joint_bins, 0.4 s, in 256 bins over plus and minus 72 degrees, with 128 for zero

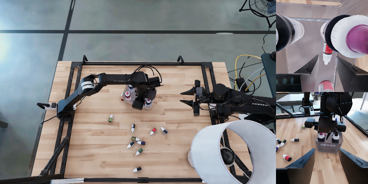R joints -9 26 20 -15 1 0, 45 -210 189, 17 93 -34, 98 -18 0, 37. L joints 13 134 114 -67 6 29, 85 6 48, -9 -6 -99, -95 29 7, 27. Camera -293 31 1006, 41 0 -91, 0 -100 0

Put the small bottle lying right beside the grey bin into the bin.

128 128 128 128 128 128 120 135 86 86 144 129 123 151
